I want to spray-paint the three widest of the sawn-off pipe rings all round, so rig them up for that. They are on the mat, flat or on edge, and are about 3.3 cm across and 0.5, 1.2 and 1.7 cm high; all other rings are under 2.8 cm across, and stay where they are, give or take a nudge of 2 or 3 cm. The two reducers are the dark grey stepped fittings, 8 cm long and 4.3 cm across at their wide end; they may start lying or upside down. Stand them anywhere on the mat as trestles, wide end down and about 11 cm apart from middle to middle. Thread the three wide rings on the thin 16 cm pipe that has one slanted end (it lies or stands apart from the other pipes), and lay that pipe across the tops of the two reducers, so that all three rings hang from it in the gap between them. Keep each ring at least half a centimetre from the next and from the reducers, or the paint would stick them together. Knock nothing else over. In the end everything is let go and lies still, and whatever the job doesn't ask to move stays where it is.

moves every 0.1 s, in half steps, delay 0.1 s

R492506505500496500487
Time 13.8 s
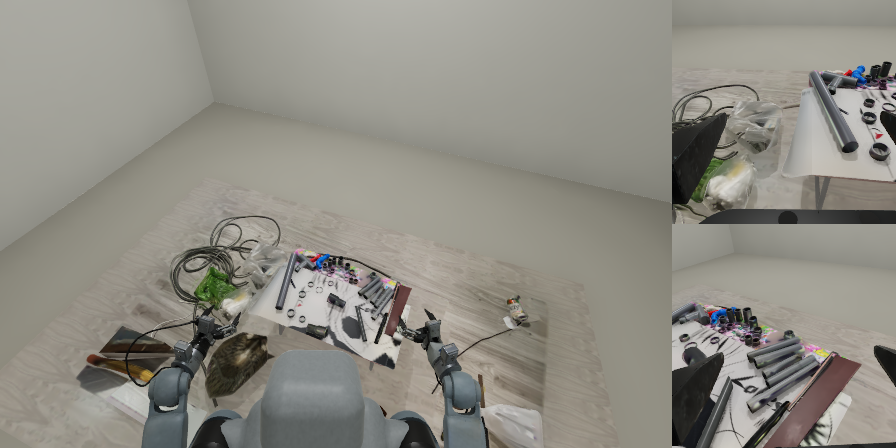C547 R575750380474527593596501527102e587758224 L410749381525526593597500474102e401760225

R485514508498492498487
R460536522496482496478e564466520
R439554534493474495485e588458540
R421582540489464493478
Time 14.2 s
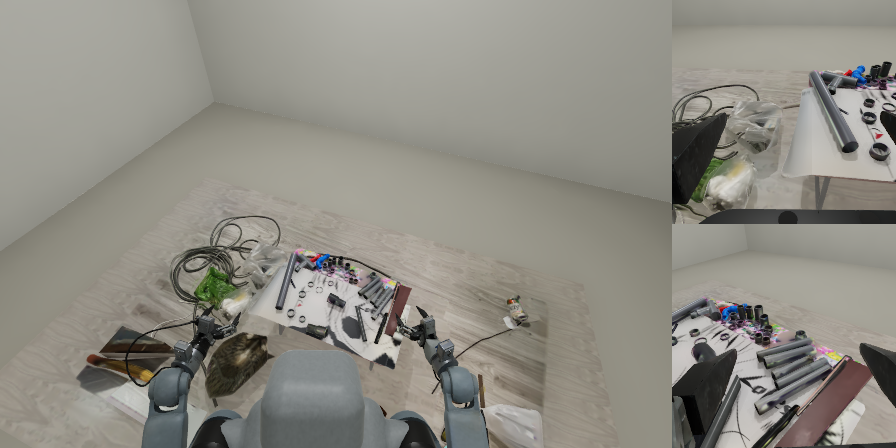C547 R569754383466528590593499536083e594755229 L410749381525526593597500474102e401760225

R410586547489458493485
R407590551489458493478
R407588553489458493485e572478636
R409588553489458491490e552486646
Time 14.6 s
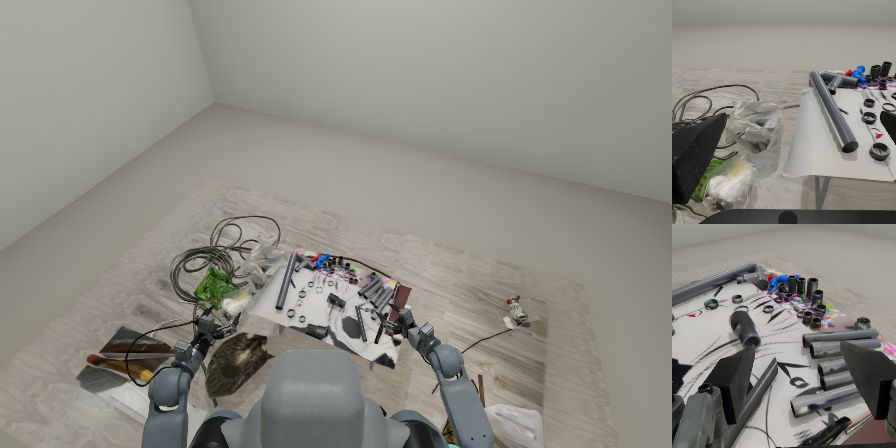C547 R549770392443536574579498562059e610751248 L410749381525526593597500474102e401760225

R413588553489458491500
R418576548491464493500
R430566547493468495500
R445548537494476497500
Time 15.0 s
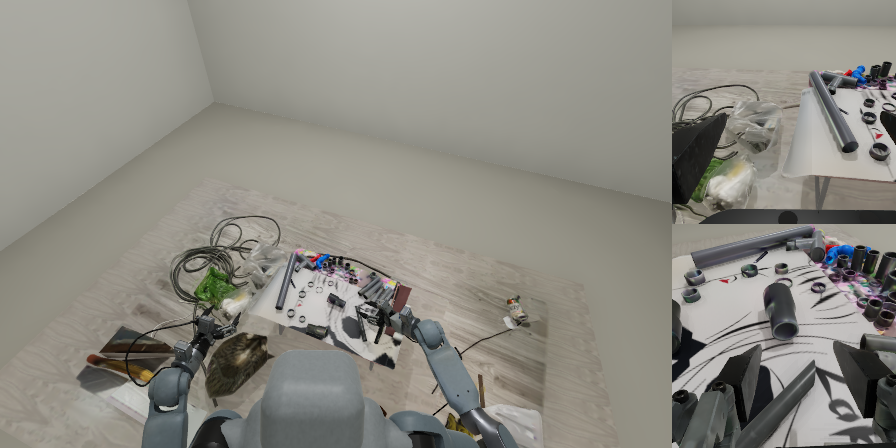C547 R531787401427544552557499582053e614752275 L410749381525526593597500474102e401760225

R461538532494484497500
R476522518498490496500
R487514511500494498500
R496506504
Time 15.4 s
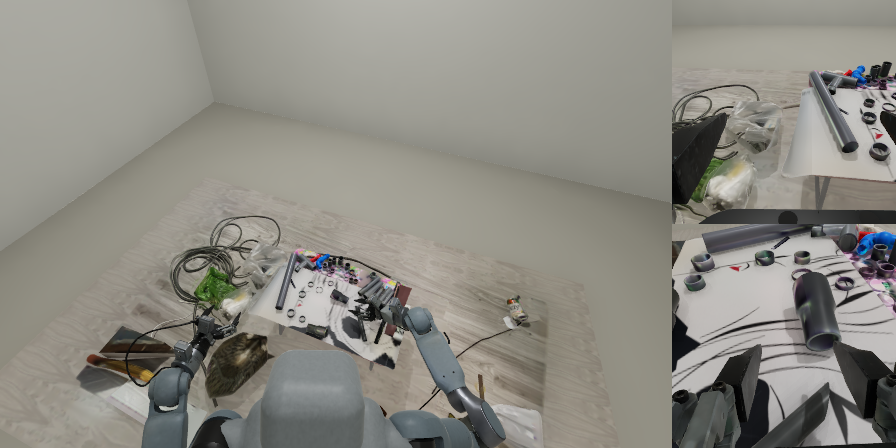C547 R524793406423547542548500588053e610756288 L410749381525526593597500474102e401760225

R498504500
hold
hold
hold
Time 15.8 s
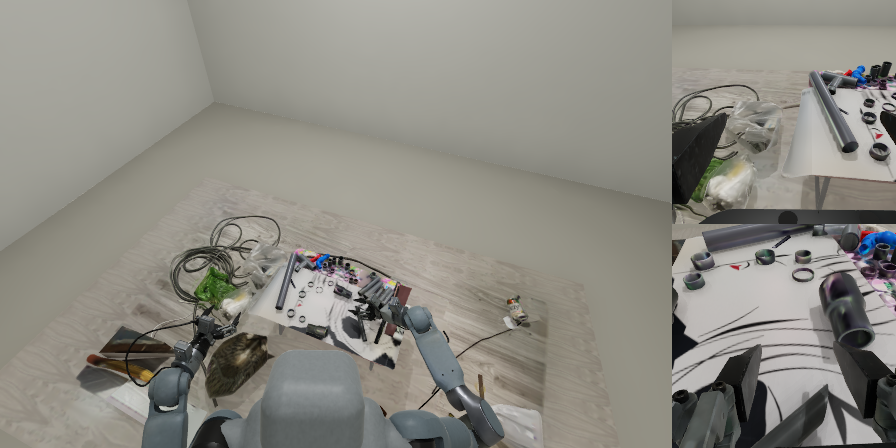C547 R524794407422547542547500588053e609756289 L410749381525526593597500474102e401760225

R503500506500500496500
R507498513501500492500
R515492531506500481500
R524490542507500473500
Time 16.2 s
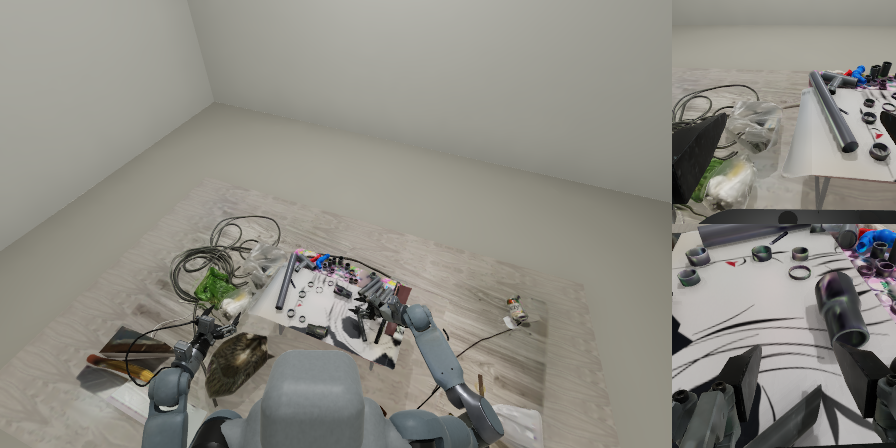C547 R525794408425551542547497588053e609755291 L410749381525526593597500474102e401760225

R520484544508500475500
R516486539508500477500
R510492521505500485500
R505494512501500492500
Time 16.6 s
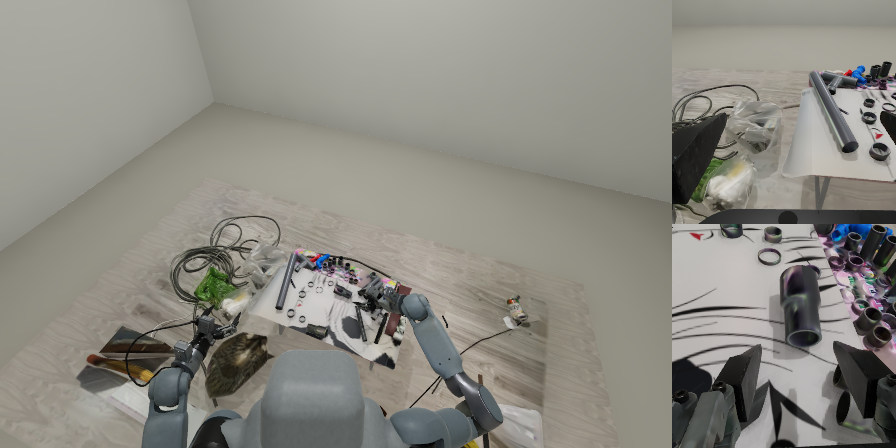C547 R529792416435561545546484588053e610752297 L410749381525526593597500474102e401760225

R505498506
hold
hold
hold
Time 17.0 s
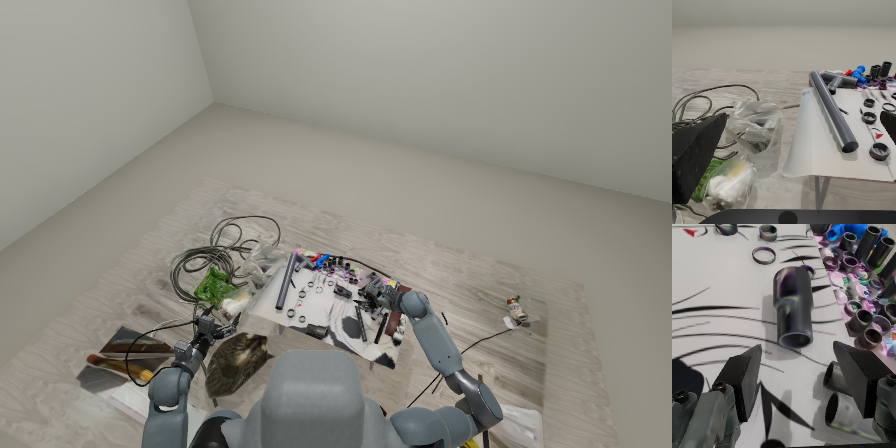C547 R529792417436562545545483587053e610751299 L410749381525526593597500474102e401760225

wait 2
R494506505
R487512509
R473526517
R464534526
R466532523
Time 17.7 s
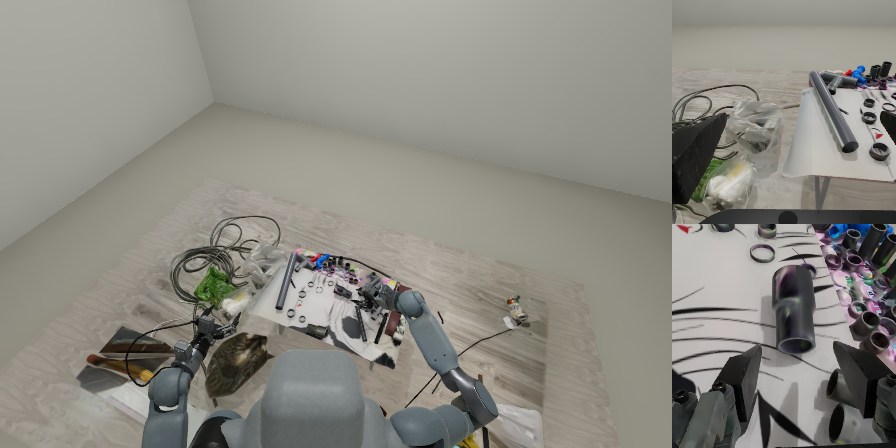C547 R526795420437563545545483588053e607753301 L410749381525526593597500474102e401760225

R472526521500502502500
R482520518
R483518512
R491510509502500500460
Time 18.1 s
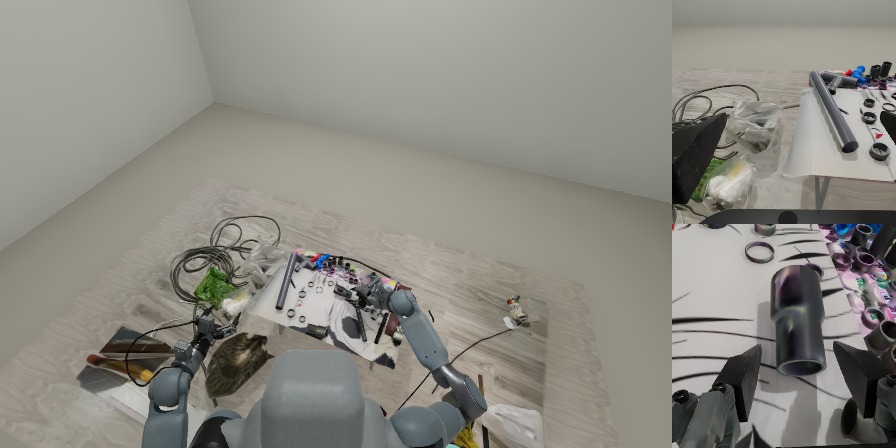C547 R521800423436562545546483587053e603756305 L410749381525526593597500474102e401760225

R494504505502500500460
R498500502500500500460
R498500502500500500467
R498500502500500500467
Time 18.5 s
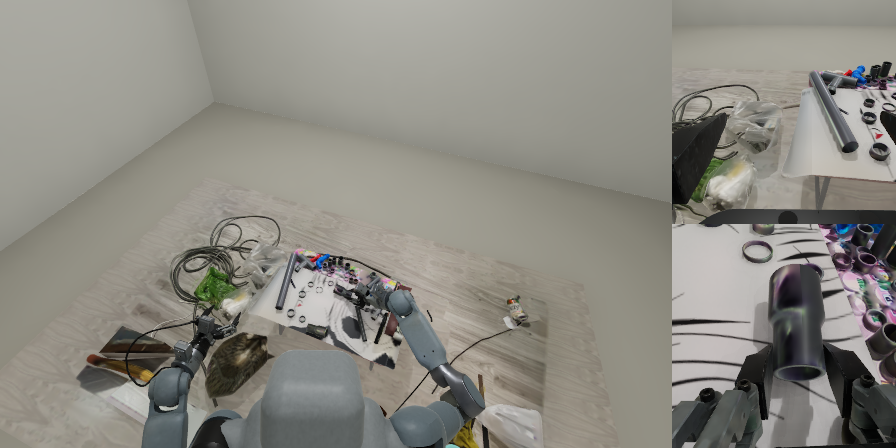C547 R520801424436562546546483587034e602757306 L410749381525526593597500474102e401760225

R498500500500500500467
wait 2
R500494500
R500488500
R498468498502498498490
R500452498504496496490
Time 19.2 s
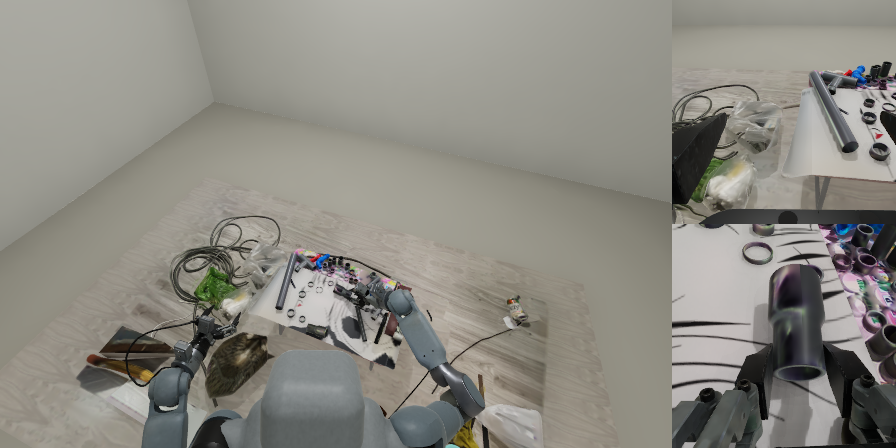C547 R520800424437563545546483587034e602756306 L410749381525526593597500474102e401760225

R497454490513482485490
R494466482520472476490
R491476473527460465490
R489482465532452459490
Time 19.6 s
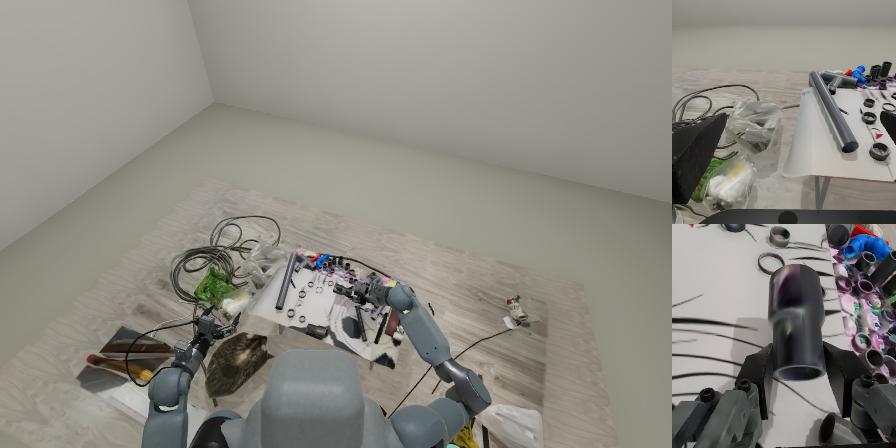C547 R520793421439567543529468590034e606751308 L410749381525526593597500474102e401760225

R488482461532450455490
R486482459532448455490
R486480461534448455490
R488482461534448455490
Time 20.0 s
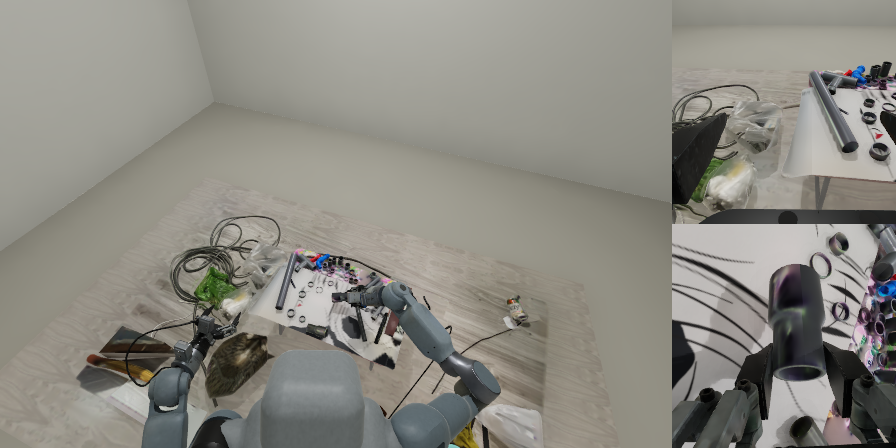C547 R518790414448576540482445582034e610742312 L410749381525526593597500474102e401760225

R486482459532448457490
R486482461532448457490
R488484461534448455490
R486482459534448455490
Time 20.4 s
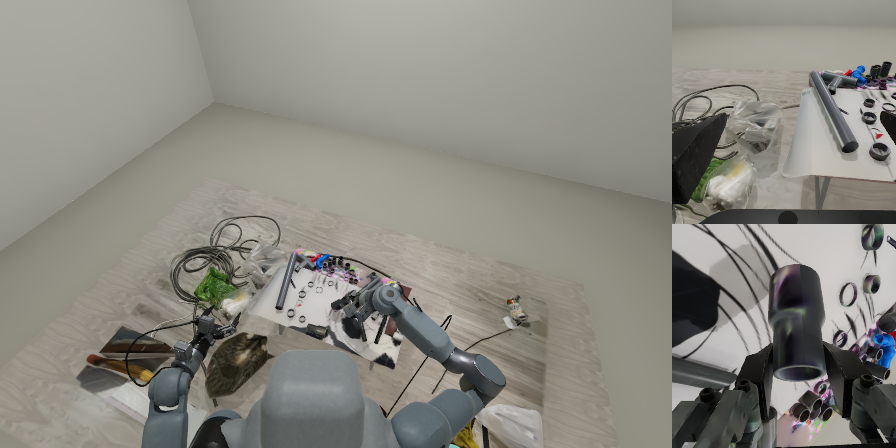C547 R517787407460582542436443551034e613736315 L410749381525526593597500474102e401760225

R486482457532448455490
R486484457532450455490
R486484459532450455490
R486486457532448455490
